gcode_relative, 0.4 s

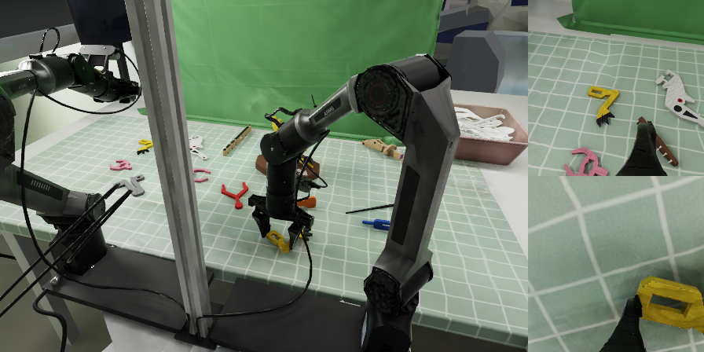R 146 -77 28, 0 1 -100, -25 -97 -1, 64. L 293 369 251, 86 20 -48, 21 -98 -3, 38. Camera -390 -207 531, 81 25 -54, 29 -96 0

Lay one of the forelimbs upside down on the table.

T1 G91 G1 X0.0 Y0.0 Z0.0 A0.0 B0.0 C0.0 S22.4
T2 G91 G1 X-7.7 Y1.9 Z-7.7 A-0.5 B4.2 C-1.6 S39.1
